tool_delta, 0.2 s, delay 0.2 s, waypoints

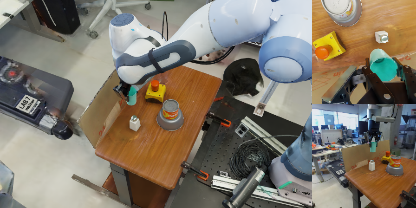R -96 843 654, 0 100 -2, -61 -1 -79, 49. Camera 1013, 0 81 59, 100 0 0

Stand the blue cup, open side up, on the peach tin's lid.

R560456499502499493460
